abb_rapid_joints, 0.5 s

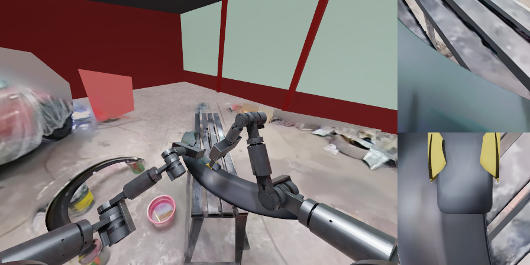R joints 157 -99 -92 -71 -3 122 -20, 607 -102 1069, 25 23 -94, 68 -74 0, 96. L joints 38 96 -42 -70 2 67 -36, 730 8 1052, 75 -43 -50, -50 -87 0, 90. Torso joints 68. Base. Camera 53 -2 1592, 85 0 -53, 0 -100 -1
T_ROB_R: MoveAbsJ [156.5,-98.6,-91.9,-71.2,-2.9,122.2,-19.8], vmax, fine, tool0;
T_ROB_R: g_MoveTo 95.6;
T_ROB_L: MoveAbsJ [37.6,95.5,-41.5,-70.1,1.9,66.5,-36.3], vmax, fine, tool0;
T_ROB_L: g_MoveTo 89.6;
Set_torso [68.0];
Set_base [0.0,0.0,0.0];

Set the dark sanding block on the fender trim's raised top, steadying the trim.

T_ROB_R: MoveAbsJ [156.8,-98.7,-91.8,-71.3,-2.9,122.5,-19.8], vmax, fine, tool0;
T_ROB_R: g_MoveTo 95.8;
T_ROB_L: MoveAbsJ [37.3,95.6,-41.6,-70.4,1.8,67.2,-36.2], vmax, fine, tool0;
T_ROB_L: g_MoveTo 96.0;
